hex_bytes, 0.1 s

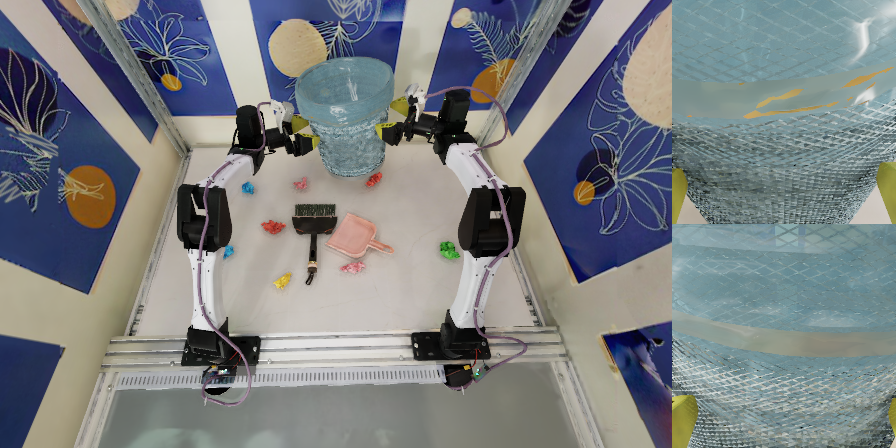R 135 550 675, -88 10 46, 46 1 89, 96. L -79 605 681, 93 7 35, 36 -21 -91, 97. Camera 846, -1 86 51, 100 1 0

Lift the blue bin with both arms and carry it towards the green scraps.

7EA81E7937BB7E77F80097B77F980480C7E87BF000
